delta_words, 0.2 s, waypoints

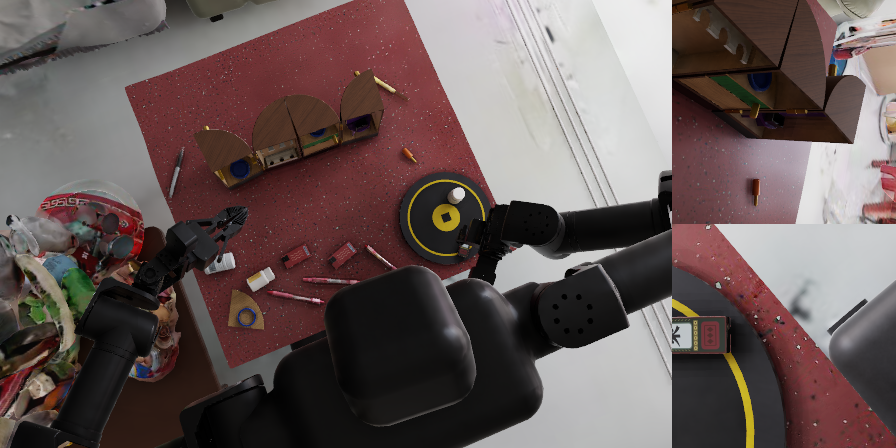R 324 1267 127, 1 100 0, -95 1 31, 37. L -197 1094 169, 64 47 61, 69 0 -72, 0. Camera 1349, 0 99 13, 100 0 0

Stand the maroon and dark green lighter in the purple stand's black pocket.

R right 1 down 2 near 1 tipaway 0 close 1 L right 0 tipaway 0
